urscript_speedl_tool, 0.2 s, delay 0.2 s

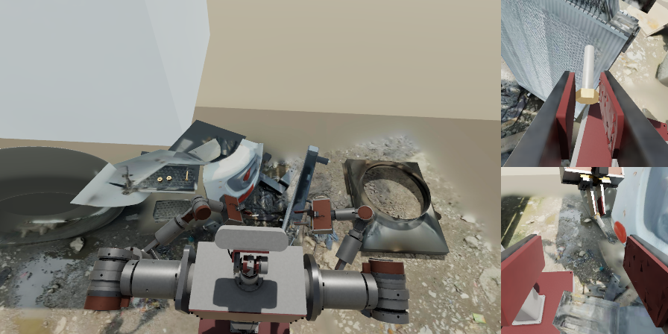R 246 1181 488, -90 42 9, 10 1 99, 51. L 27 1282 541, 78 62 5, 21 -19 -96, 15. Camera 1361, 2 84 54, 100 -3 0

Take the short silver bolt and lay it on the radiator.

speedl(in_tool([0.000, 0.000, 0.000, 0.00, 0.00, 0.00]), a=5) # right
rq_move(103) # right
speedl(in_tool([0.209, 0.096, 0.075, -0.11, -0.06, 0.48]), a=5) # left
rq_move(255) # left
